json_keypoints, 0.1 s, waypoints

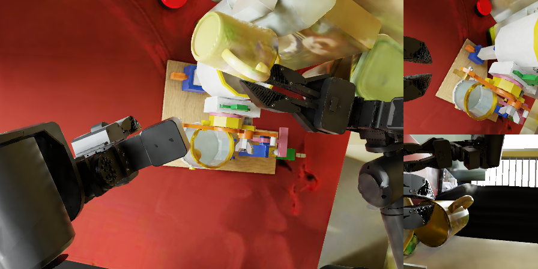R 534 85 313, -5 100 -1, 100 6 6, 6. L 424 175 152, 37 -43 -82, -76 -65 0, 15. Camera 366 336 868, 12 -35 -93, 28 -89 37
{"right": {"points": [540.4, -34.8, 314.4, 521.0, 84.3, 312.8, 546.6, 85.7, 314.2]}, "left": {"points": [379.2, 227.2, 250.1, 410.7, 163.5, 151.8, 437.3, 186.5, 151.7]}}

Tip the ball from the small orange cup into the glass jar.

{"right": {"points": [530.4, -70.6, 321.1, 514.3, 48.7, 316.6, 533.9, 49.8, 320.2]}, "left": {"points": [379.1, 227.2, 250.1, 410.3, 163.1, 152.0, 437.2, 186.2, 151.9]}}
